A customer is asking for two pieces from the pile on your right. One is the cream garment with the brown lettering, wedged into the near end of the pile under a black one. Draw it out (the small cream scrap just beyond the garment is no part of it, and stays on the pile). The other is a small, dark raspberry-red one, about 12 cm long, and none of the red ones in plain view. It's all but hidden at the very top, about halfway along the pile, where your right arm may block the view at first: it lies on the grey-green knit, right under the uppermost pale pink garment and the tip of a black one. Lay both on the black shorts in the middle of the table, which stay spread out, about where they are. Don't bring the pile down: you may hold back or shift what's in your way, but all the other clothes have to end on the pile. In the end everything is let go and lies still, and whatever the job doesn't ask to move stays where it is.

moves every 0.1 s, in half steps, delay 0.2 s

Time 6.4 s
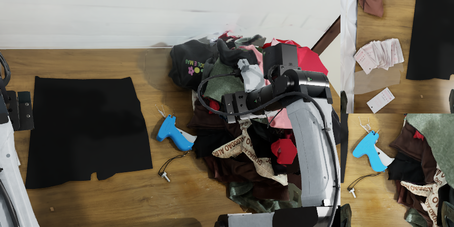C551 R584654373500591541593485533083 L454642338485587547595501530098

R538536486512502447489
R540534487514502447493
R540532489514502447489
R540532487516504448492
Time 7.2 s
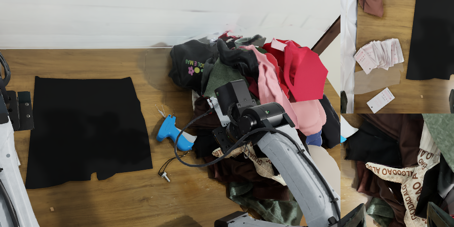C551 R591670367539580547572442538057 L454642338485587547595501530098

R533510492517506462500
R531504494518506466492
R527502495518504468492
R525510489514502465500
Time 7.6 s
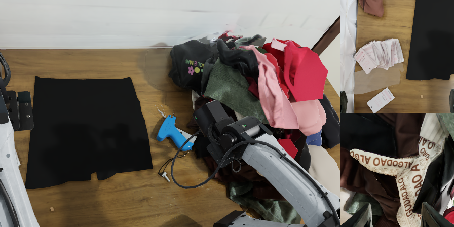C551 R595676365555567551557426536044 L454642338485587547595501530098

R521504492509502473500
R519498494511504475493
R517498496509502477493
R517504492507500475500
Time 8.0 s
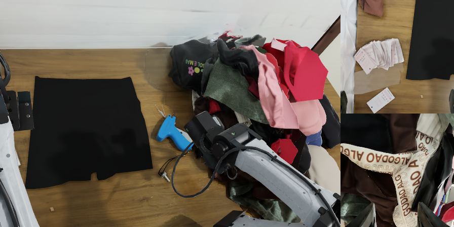C551 R596679364561559553549419534037 L454642338485587547595501530098

R519504492507500475500
R517504492507500477500
R517502492507500477500
R515496496508500481500
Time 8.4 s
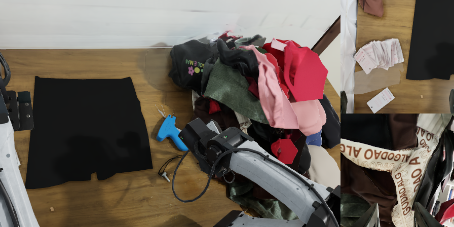C551 R598682362566553553542415533036 L454642338485587547595501530098

R512492497508500485500
R510488499505500489500
R508488499505500491500
R508488497503500490500
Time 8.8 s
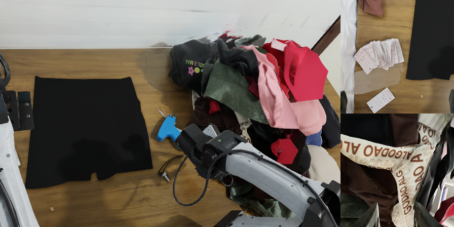C551 R598682362567550554539414532036 L454642338485587547595501530098

R508488497503500490500
R506490497501500490500
R507494495499500492500
R504496496499500494500
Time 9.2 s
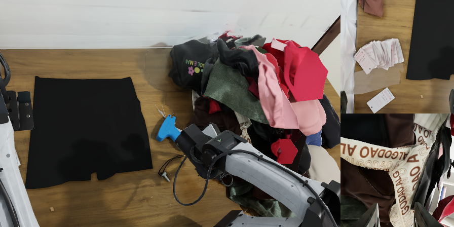C551 R599681362568548555538412530036 L454642338485587547595501530098

R504498496
hold
hold
hold
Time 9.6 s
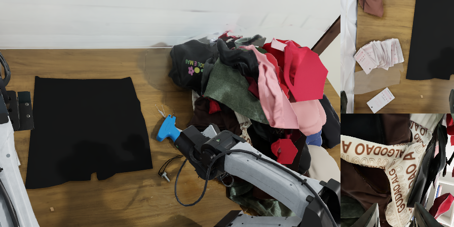C551 R599681362570546555535411530036 L454642338485587547595501530098

hold
R511512505
R525524513
R532528520
R527524527
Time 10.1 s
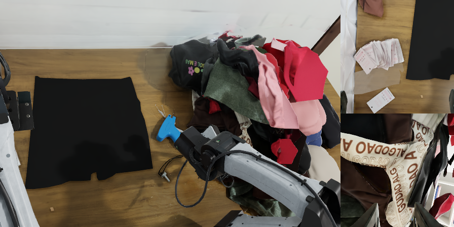C551 R602684361571546554534411531036 L454642338485587547595501530098

R511512529504494504500
R504508531504494504500
R502506530504494504500
R505510529504496504500
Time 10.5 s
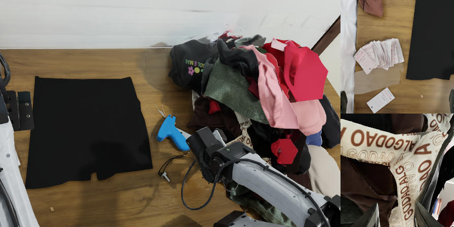C551 R607686363571546553534411531036 L454642338485587547595501530098

R499508522503496506500
R497506522503496506500
R499506524503496508500
R503508523503498508500
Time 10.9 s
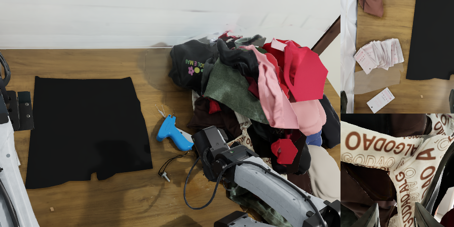C551 R608687365572545554532411532036 L454642338485587547595501530098

R503508523503496508500
R496506520505496511500
R492504517505496511500
R492504517505496511500
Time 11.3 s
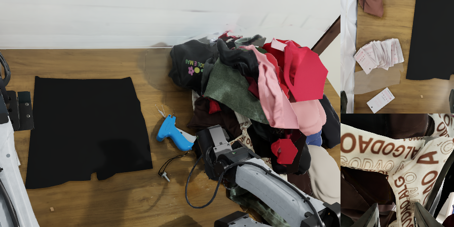C551 R610688366572545553531411533036 L454642338485587547595501530098

R492504517505496511500
R492502517505498511500
R492502517505498511500
R490502515505498511500
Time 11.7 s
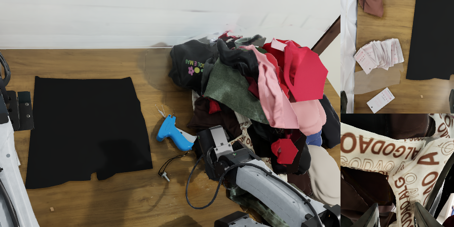C551 R610688366572545553531411533036 L454642338485587547595501530098

R490504513503498508500
R491504511503498508500
R491502511503498508500
R491502509503496506500
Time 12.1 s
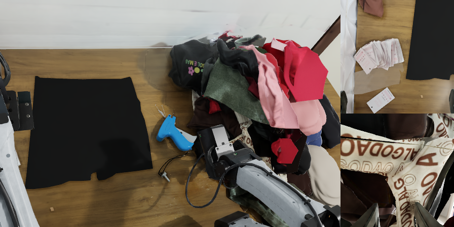C551 R610688367571545554532411532036 L454642338485587547595501530098

R491502509501496506500
R491502507501496506500
R493502505501498506500
R493502505
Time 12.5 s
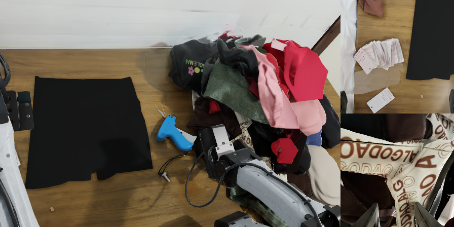C551 R610688367571545554533411531036 L454642338485587547595501530098

R496502504
R496502502
R496502502
R498500502500498502464
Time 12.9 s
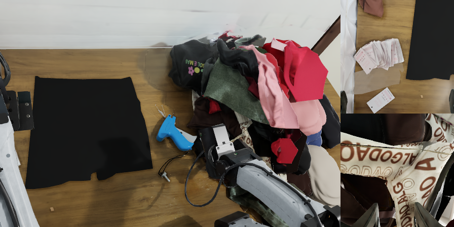C551 R609688368570546554534411531036 L454642338485587547595501530098

R500502502500500502464
R500514498494498503483
R498516496496498504485
R496514498496498504485
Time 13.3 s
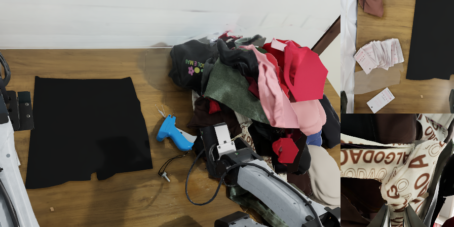C551 R610687368571544555533410530015 L454642338485587547595501530098

R498514496498500504485
R498514496
R500514498
R504516500
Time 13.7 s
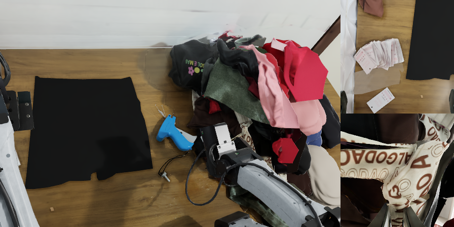C551 R610687368570545555533411531015 L454642338485587547595501530098

R506516501
R500500500500500500490
R500500500
hold
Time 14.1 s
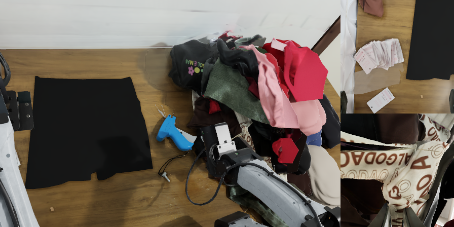C551 R610687369570545555533411530015 L454642338485587547595501530098

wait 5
R481498490
R462494481
R447490472
R441486467
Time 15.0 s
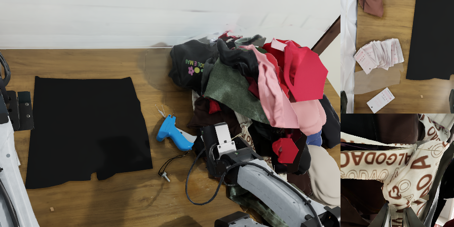C551 R607687368570545556532411531014 L454642338485587547595501530098

R444480465504506502488
R448474462505506505488
R448458466501502508489
R450446466497496510490
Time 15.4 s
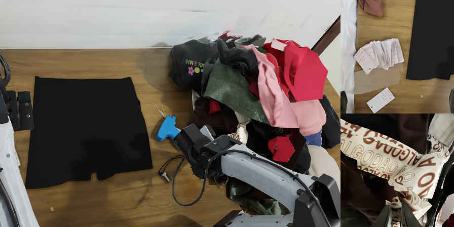C551 R593687365566550557537413533011 L454642338485587547595501530098

R467444476497496506490
R466444480496492504490
R472444485496490500490
R469440490498488498490
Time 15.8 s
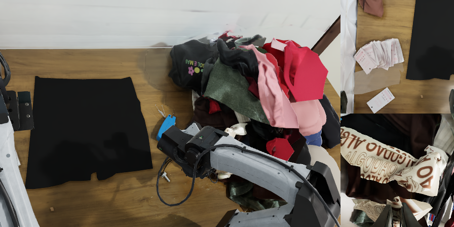C551 R584684362558559556548420536011 L454642338485587547595501530098

R480444496501488494490
R490450497501490490490
R496452500503490488490
R496450502504490486490
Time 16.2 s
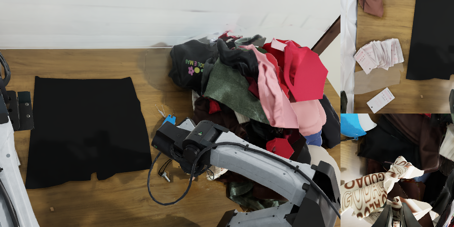C551 R576681360549567556554426541011 L454642338485587547595501530098

R500452504506492487490
R504452504508492485490
R505454505508492485490
R505454507510492485490
